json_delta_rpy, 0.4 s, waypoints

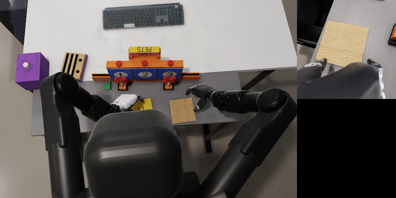R 393 -215 38, -29 43 -85, 92 36 -13, 76, tips -22 72 170, -24 160 175, -27 102 120, -46 104 116, -64 103 111. L 358 17 54, -21 -47 -86, 97 -21 -13, 68, tips -7 76 167, -7 158 176, 7 100 122, 26 105 118, 44 108 116. Camera 55 -34 1146, 31 1 -95, -2 -100 -2

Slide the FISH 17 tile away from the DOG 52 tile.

{"right": {"position": {"x": 0.0, "y": 0.1, "z": 0.0}, "rotation": {"roll": 0.1, "pitch": 0.0, "yaw": 0.0}, "grip": 0.78, "thumb": {"thumb_x": 0.0, "thumb_y": -0.3, "thumb_z": 0.0}, "index": {"index_x": 0.0, "index_y": 0.3, "index_z": -0.1}}, "left": {"position": {"x": -5.3, "y": -14.1, "z": -5.6}, "rotation": {"roll": 0.5, "pitch": 0.0, "yaw": -1.5}, "grip": 0.80, "thumb": {"thumb_x": 0.0, "thumb_y": 0.3, "thumb_z": 0.0}, "index": {"index_x": 0.0, "index_y": -0.4, "index_z": 0.0}}}
